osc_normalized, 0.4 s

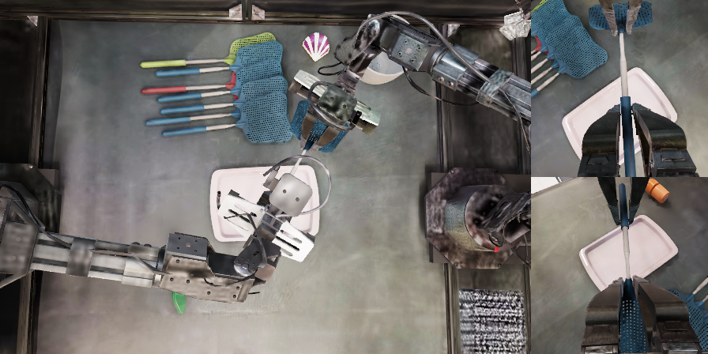R 124 -109 158, -65 36 -66, 50 87 -1, 8. L 34 -59 152, 53 -31 -79, -50 -86 1, 11. Camera 0 -9 854, 10 -4 -99, 1 -100 4

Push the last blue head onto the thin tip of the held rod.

[-0.007, 0.005, -0.002, -0.036, -0.101, 0.053, 1.00, 0.001, -0.001, 0.002, 0.000, 0.000, 0.000, 1.00]
